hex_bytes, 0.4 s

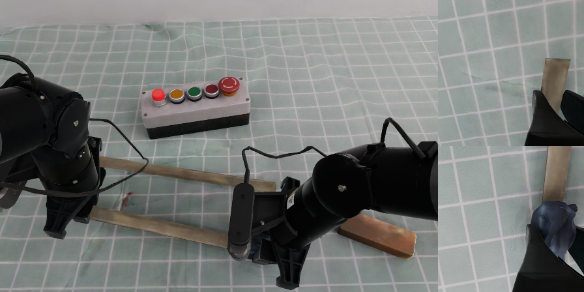R 45 488 191, -36 93 5, 16 1 99, 32. L -209 457 239, -16 99 1, 16 1 99, 21. Camera 517, -3 80 60, 100 3 0

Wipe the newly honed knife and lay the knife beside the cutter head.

ACF80289C7F6838801BCE800800800800800800FFF
